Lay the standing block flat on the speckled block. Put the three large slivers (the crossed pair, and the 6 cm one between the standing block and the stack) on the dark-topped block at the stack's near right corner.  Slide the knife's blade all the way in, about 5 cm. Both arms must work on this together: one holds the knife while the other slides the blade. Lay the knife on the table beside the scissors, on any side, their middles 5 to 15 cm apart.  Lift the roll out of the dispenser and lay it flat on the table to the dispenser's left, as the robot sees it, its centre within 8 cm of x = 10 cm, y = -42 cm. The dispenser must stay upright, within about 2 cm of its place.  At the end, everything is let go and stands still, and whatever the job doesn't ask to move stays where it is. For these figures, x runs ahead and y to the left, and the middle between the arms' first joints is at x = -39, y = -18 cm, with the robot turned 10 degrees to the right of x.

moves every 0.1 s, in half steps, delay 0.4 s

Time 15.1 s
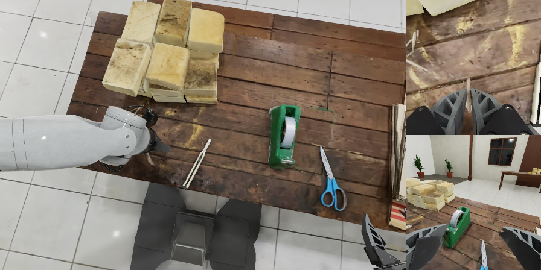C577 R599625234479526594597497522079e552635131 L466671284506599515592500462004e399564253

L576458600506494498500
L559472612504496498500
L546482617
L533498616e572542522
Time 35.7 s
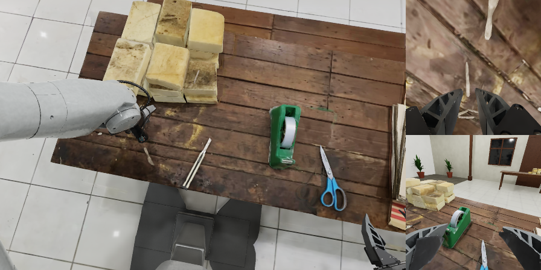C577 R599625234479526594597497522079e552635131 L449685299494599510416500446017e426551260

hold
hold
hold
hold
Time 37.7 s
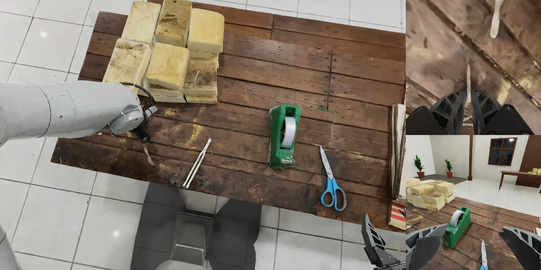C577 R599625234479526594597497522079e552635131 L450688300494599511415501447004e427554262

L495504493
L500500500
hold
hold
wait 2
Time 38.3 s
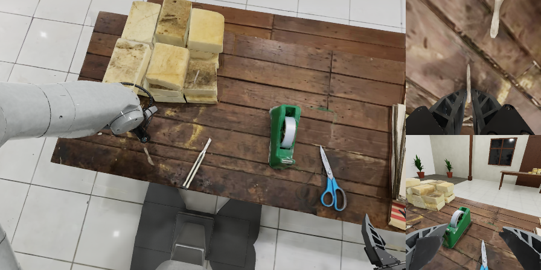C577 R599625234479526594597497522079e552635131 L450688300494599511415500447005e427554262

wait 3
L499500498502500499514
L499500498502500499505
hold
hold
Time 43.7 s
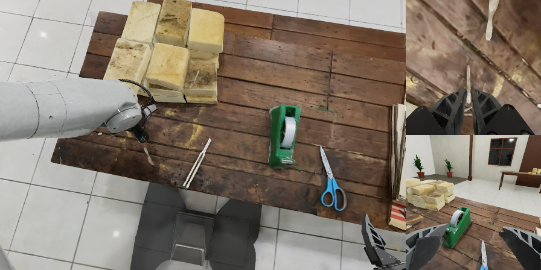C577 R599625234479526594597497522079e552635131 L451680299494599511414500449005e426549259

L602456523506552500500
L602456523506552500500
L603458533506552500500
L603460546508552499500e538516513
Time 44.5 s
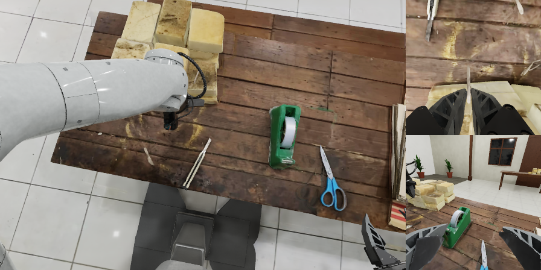C577 R599625234479526594597497522079e552635131 L487658308503598518401501515005e440542257

L520530579
L513540547
L507538517
L503530503
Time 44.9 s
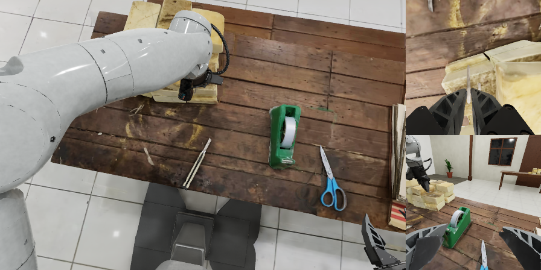C577 R599625234479526594597497522079e552635131 L499655327507598519406500533005e448552262

L502516499500500500514
L502508499500500500508
hold
L503504497
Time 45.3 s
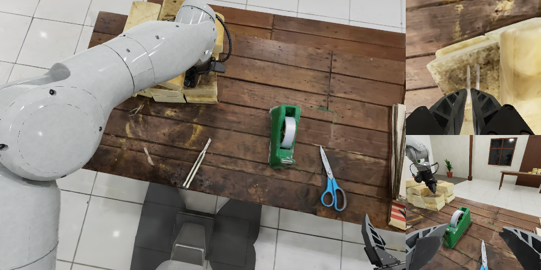C577 R599625234479526594597497522079e552635131 L501661335507598520405500532004e453562265

L503502497
L503502497
hold
hold
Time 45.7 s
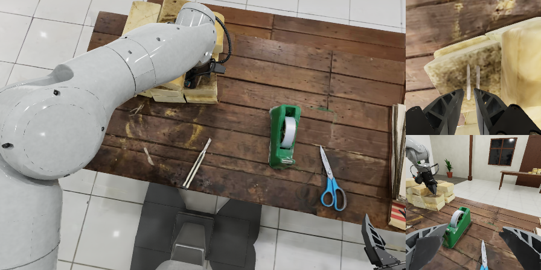C577 R599625234479526594597497522079e552635131 L501662336507598520405500532013e453563265

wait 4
L500488500
L500476500
L495460476
L488452451
L481464413491488499500
L475484387485476500500
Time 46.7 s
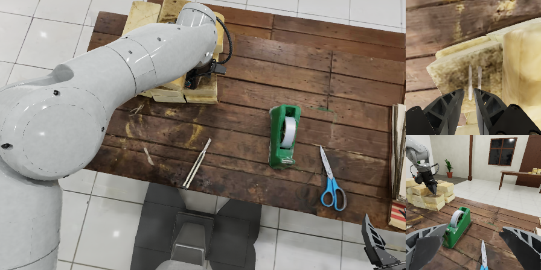C577 R599625234479526594597497522079e552635131 L502661335507598520405500532013e453562265

L457506381483470501511
L440518386480464499511
L418534402478460500507e428488493
L409544416477460501500e419506499
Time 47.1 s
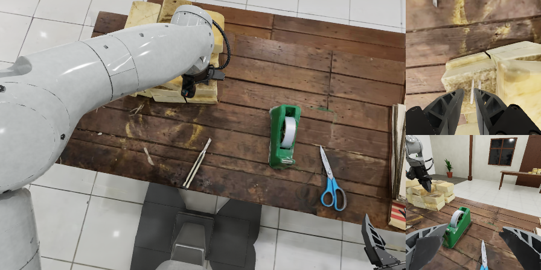C577 R599625234479526594597497522079e552635131 L499654322506598517403502525013e447551261

L409550421475460497500
L406554424476458499500
L403552428478462500500
L404552431480466499500
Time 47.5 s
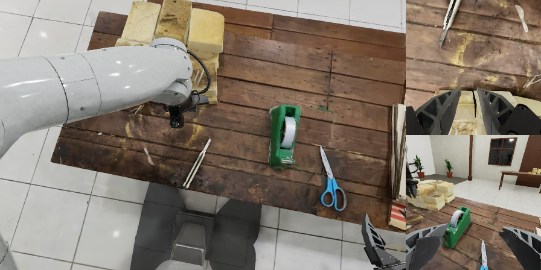C577 R599625234479526594597497522079e552635131 L486659301504600504400504498023e436545258

L418544439486474497500e426524488
L430538447489480500500e433524484
L454526463493490499500
L470518475
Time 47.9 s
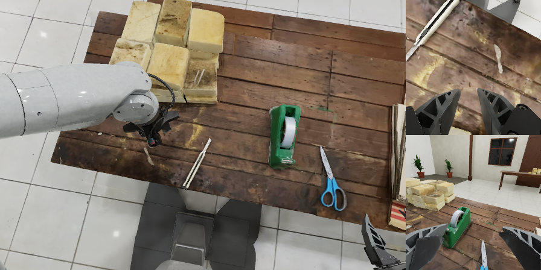C577 R599625234479526594597497522079e552635131 L467670287505599489405502469023e421548257

L486508488
L497502497
hold
hold
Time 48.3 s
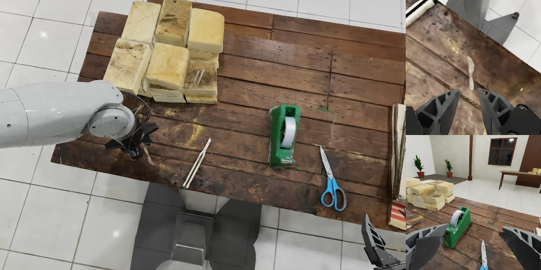C577 R599625234479526594597497522079e552635131 L454676278507598484409500459023e410551255

L504512494
L510526487503498501500
L513542475501496502500
L517550469
L513538473
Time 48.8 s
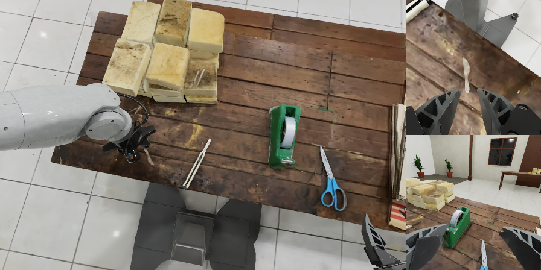C577 R599625234479526594597497522079e552635131 L453677276508598484409500458023e409552255

L509524481
L506510493e494512502
L503504497e491508499
hold
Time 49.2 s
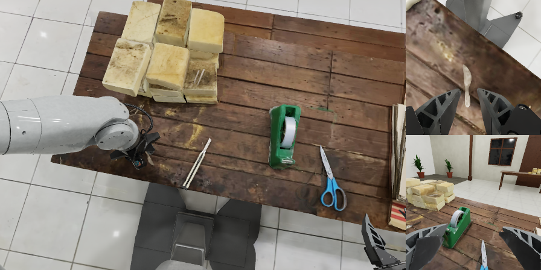C577 R599625234479526594597497522079e552635131 L456685272507599485410500456023e411555257

hold
hold
hold
L502504499
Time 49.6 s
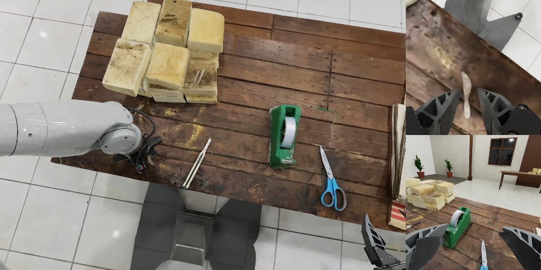C577 R599625234479526594597497522079e552635131 L456687271507599485410500457023e411558258

L501506497
L500508500
L500506500502498499495
L500502500502498499495
L497500499500500500495
L496498502500500500495
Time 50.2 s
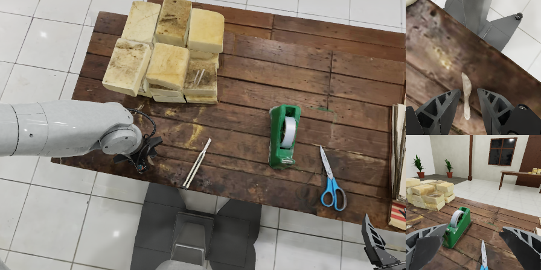C577 R599625234479526594597497522079e552635131 L457688271507599484410500457023e411558259

L496498502500500500495
L498498501500500500495
L498500501500500500495
L497500499500500500495
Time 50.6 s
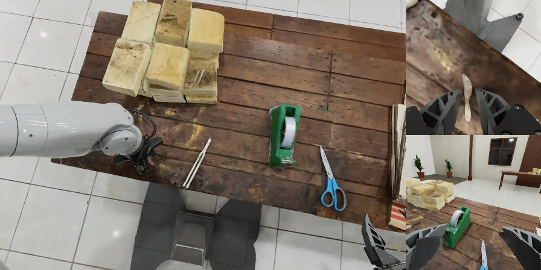C577 R599625234479526594597497522079e552635131 L457688270508599485410500456018e411558259

L497500499500500500495
L497500499500500500495
L497502499500500500495
hold
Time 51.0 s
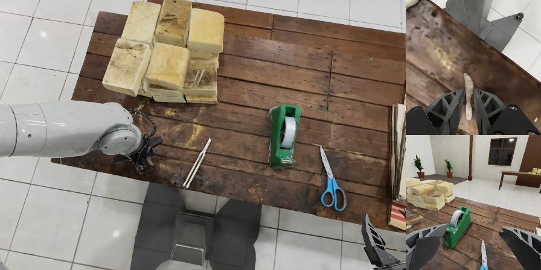C577 R599625234479526594597497522079e552635131 L457687271508599485410501456010e411558258

hold
hold
hold
L497502499500500500508
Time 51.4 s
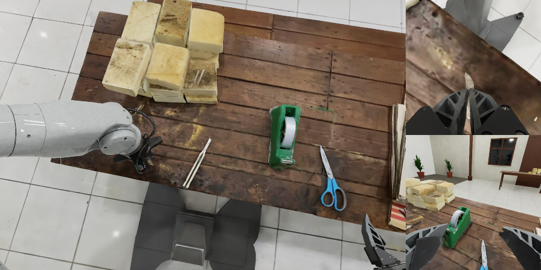C577 R599625234479526594597497522079e552635131 L457687271508599485410501457000e411558258

hold
hold
L497500499
L500500500
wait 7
L500496500500500500521
L500492500500500500521
L495494509500500500514
L490496517
L491502515
L497504508
L501504502
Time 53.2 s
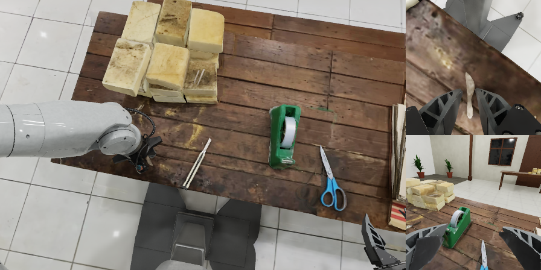C577 R599625234479526594597497522079e552635131 L457687271508599485410501457019e410558258

L503504501
L503502501
hold
L503498503
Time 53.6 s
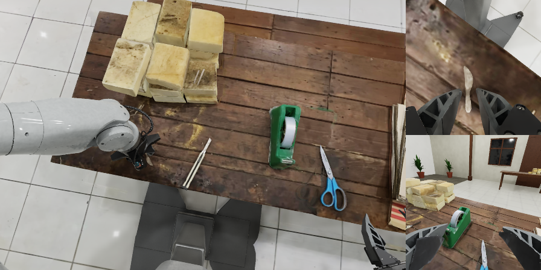C577 R599625234479526594597497522079e552635131 L455687273508599485410501456020e410558258

L503498503
L503498503
L503498503
L503500503
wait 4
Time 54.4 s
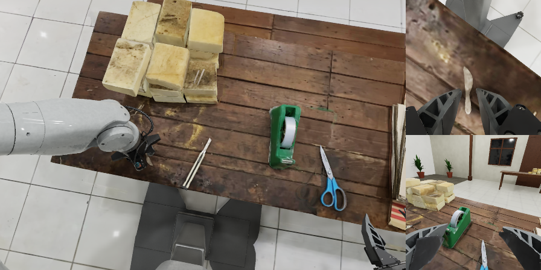C577 R599625234479526594597497522079e552635131 L455688273508599485410501456020e410558258

hold
L500502500
L500506500
L500504500
hold
L498500501
hold
L498498501
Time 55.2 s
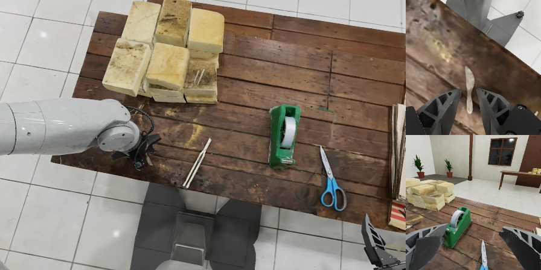C577 R599625234479526594597497522079e552635131 L456688273508599485410501457022e410558258

hold
hold
L500500500
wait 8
L500502500
hold
hold
hold
hold
L500500500500500500495
L500500500500500500495
L500502500500500500495
L502500499500500500495
L502500499500500500495
L502500499500500500495
L502500499500500500495
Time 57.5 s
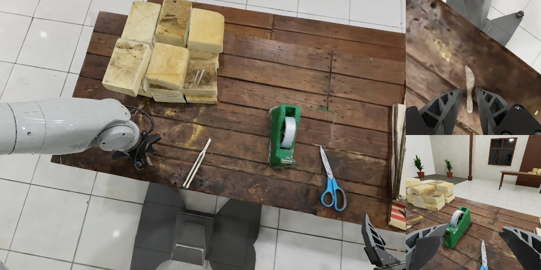C577 R599625234479526594597497522079e552635131 L456688273508599485410501457017e411558258

L502500499502500499495
L501500502502500499495
L500500500500500500495
L500500500500500500495
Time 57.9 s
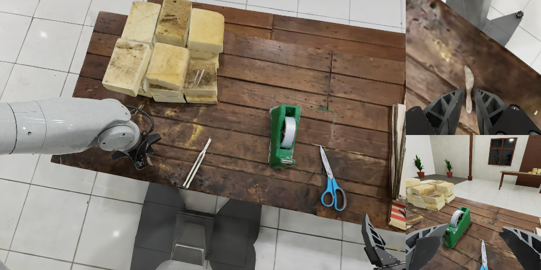C577 R599625234479526594597497522079e552635131 L455688273508599485410500457012e411558258

L500500500500500500508
L499502498
hold
hold
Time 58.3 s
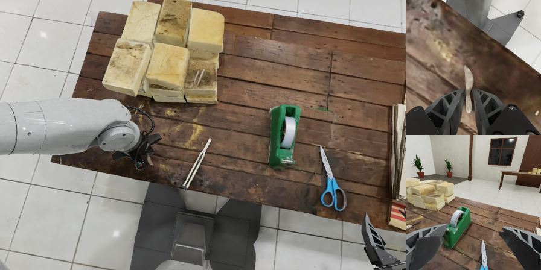C577 R599625234479526594597497522079e552635131 L456688273508599486410501457010e411558258

L500500500
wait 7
L500498500
L500494500
L500494500
hold
hold
hold
hold
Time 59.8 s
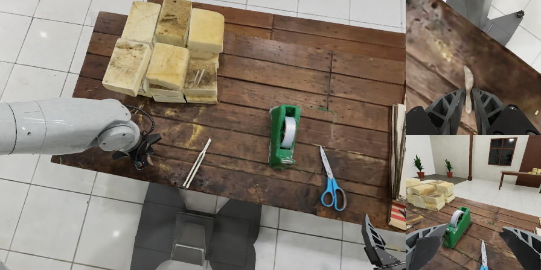C577 R599625234479526594597497522079e552635131 L456687273508599486410501457010e411558258

hold
L500488500
L500474500
L510454509501482502500
L517440515502466506500
L539440531507450506500
L554446541507440506500
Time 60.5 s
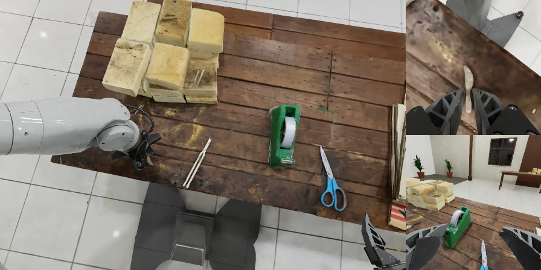C577 R599625234479526594597497522079e552635131 L456685273508599485410501457010e410557257

L559458543507438506500e509504507
L558468545507436506500e512514512
L558476536505436502500
L555476540507436501500
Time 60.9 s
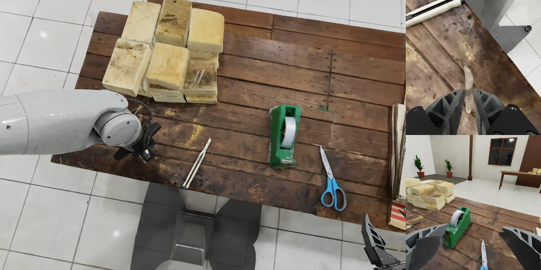C577 R599625234479526594597497522079e552635131 L459676276508599488423498436010e409552255

L555476538506436500500
L555478538506436500500
L552478537506436500500
L554478536506436498500
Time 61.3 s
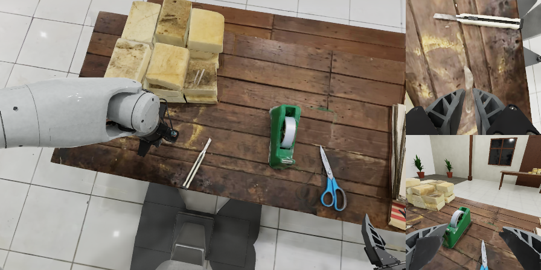C577 R599625234479526594597497522079e552635131 L472668285507600497469499405010e412554257

L554478536505436496500e535510516
L554478536504436494500e557476511
L550476548507432497500
L545476557509428496500
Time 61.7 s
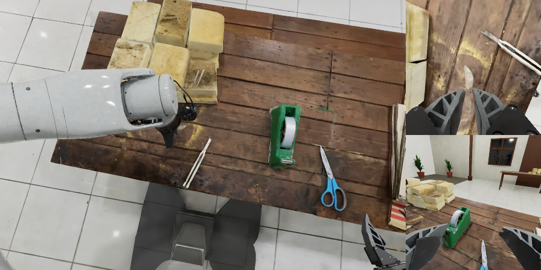C577 R599625234479526594597497522079e552635131 L482663293507600505518503402010e415559260

L545478566508428494500e578464500
L540480570508434494500e574478500
L532484588508438494500
L531490600506442493500
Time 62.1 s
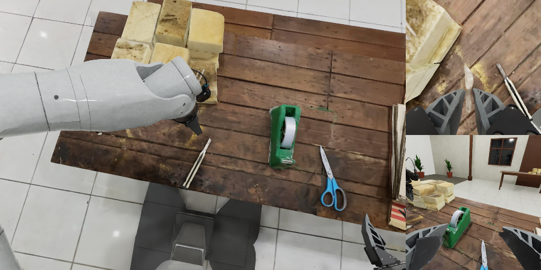C577 R599625234479526594597497522079e552635131 L493659299509599510561503421010e424558263

L525504607505466496500
L521514608502490499500e555580523
L512530575e538578519
L511540541
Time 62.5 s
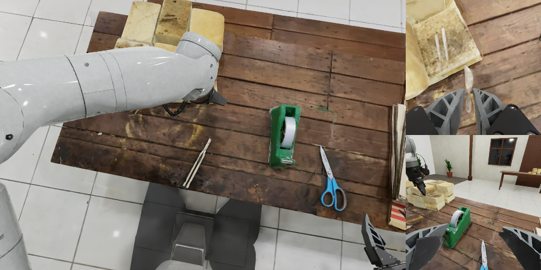C577 R599625234479526594597497522079e552635131 L502655314508598518591500459010e438556264

L507536512
L503526503
L500514500501500502514
L500506500501500502508
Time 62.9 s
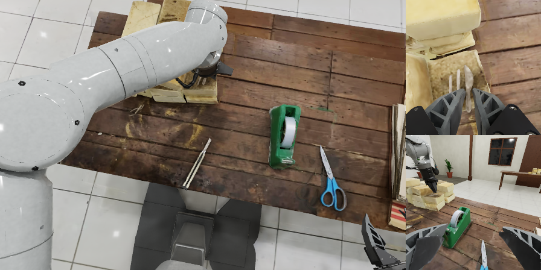C577 R599625234479526594597497522079e552635131 L505658332507598520595500468010e447567267

hold
hold
hold
hold
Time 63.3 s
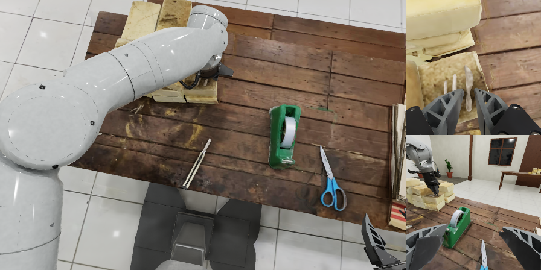C577 R599625234479526594597497522079e552635131 L506662333507598520595500468017e449571267

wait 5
R501492523503502503500 L500486500
R500484548509504507500 L499472498
R492472586514508512500 L499460483500512496500
R488464611516510517500 L496456469501524491500
R471468629514510522473 L495468457499540487500
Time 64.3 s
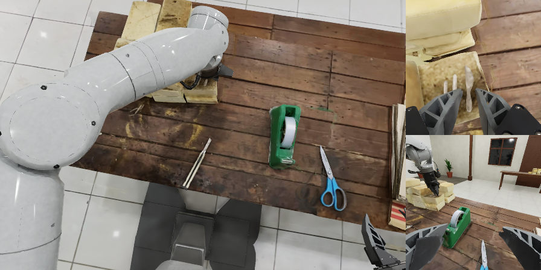C577 R599625235480526594598497521079e552636132 L506662333506598520595500468018e449570267

R461478635507512527473 L497480451500552485500
R439502629495512526484 L495490450498554486482
R427522621486512523500 L497492451498554484482e448482489
R411550593472508516500e488522566 L499494455498554484493e460478488
